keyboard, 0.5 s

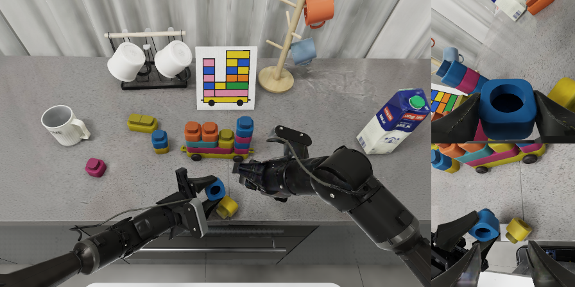R 87 507 244, -38 84 37, 90 44 -6, 46. L 3 598 264, 78 22 59, 24 76 -60, 41. Camera 697, 1 84 55, 100 -1 0

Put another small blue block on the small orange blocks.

L> d13 r12 w1 i16 e7 j8 x41
